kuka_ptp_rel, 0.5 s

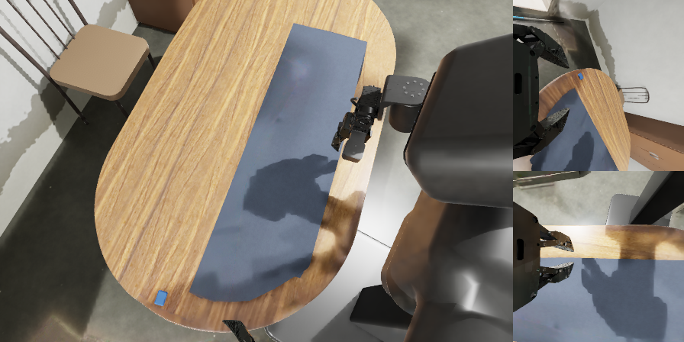R joints 35 -31 1 -120 65 5 77, 183 -317 57, 0 0 -100, 98 20 0, 28. L joints 54 9 27 -134 9 22 -32, 263 323 186, 77 -25 -59, -30 -95 1, 95. Camera 187 222 986, 20 -33 -92, -86 -51 0

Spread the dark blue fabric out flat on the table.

R: PTP_REL {A1 -0.42, A2 0.08, A3 0.51, A4 1.09, A5 0.09, A6 -0.11, A7 -0.72}
R: GRIP(28.3)
